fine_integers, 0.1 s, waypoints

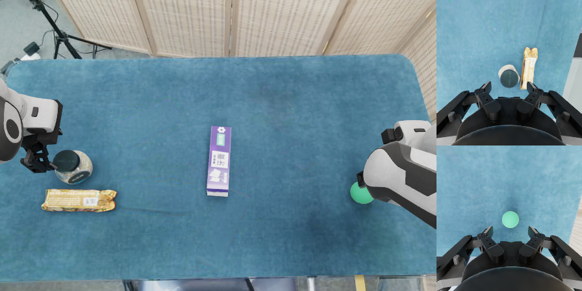R 436 -383 126, 0 0 -100, 7 -100 0, 85. L 469 429 167, 0 0 -100, -99 -11 0, 85. Camera 220 5 843, 38 3 -92, 5 -100 -1
43580,-38286,12639,31384,1038,-20,8495,46851,42889,16694,23390,-20953,10,8453

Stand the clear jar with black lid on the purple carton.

43577,-38321,12642,31371,1034,-37,8454,46563,44028,11719,23393,-20938,26,8468
